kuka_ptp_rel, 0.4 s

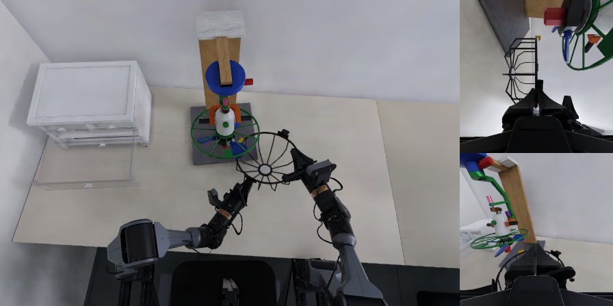R joints -9 66 -27 -51 -39 52, 336 -202 274, 88 45 -14, 42 -89 -19, 0. L joints -77 106 -42 -51 -56 -74, 259 -67 165, 83 -51 -22, 27 2 96, 5. Camera -6 -3 1088, 37 0 -93, 6 -100 2

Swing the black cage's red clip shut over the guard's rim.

R: PTP_REL {A1 0.23, A2 0.17, A3 2.31, A4 -3.45, A5 -3.35, A6 -1.13}
L: PTP_REL {A1 0.02, A2 -0.12, A3 0.03, A4 0.00, A5 0.02, A6 0.06}
L: GRIP(0.0)
